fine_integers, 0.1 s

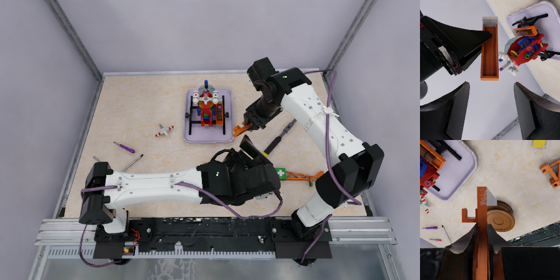R 302 -133 214, 27 7 -96, -74 -63 -25, 11. L 200 -93 260, 80 -32 -51, -27 58 -77, 59. Camera -114 -18 855, 49 2 -87, 0 -100 -2
30188,-13276,21386,-26668,12540,-3162,1053,20021,-9290,25985,-8058,20917,-8639,5863

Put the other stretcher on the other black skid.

30192,-13283,21359,-26677,12538,-3178,0,20723,-9178,25951,-8100,20908,-8676,5886
